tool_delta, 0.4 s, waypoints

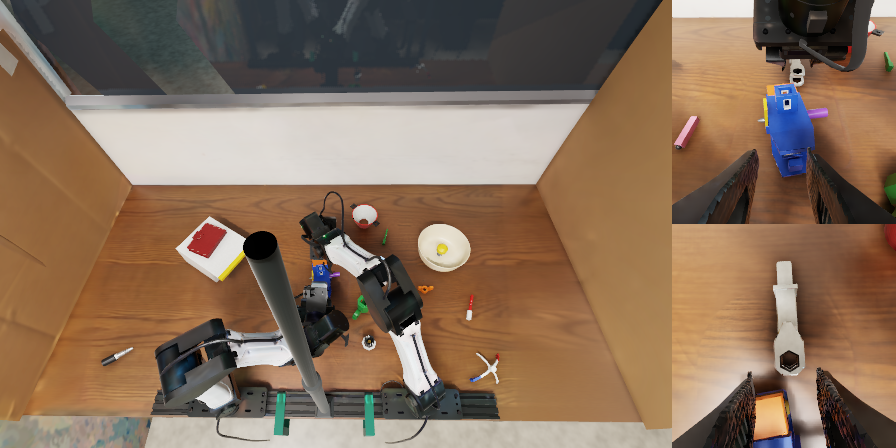R -41 952 535, -2 88 47, 100 1 2, 43. L -64 914 359, 1 47 88, 100 0 -1, 31. Camera 1017, -1 83 55, 100 1 0

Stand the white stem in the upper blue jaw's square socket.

R495503549499498499501 L500500500500500500501
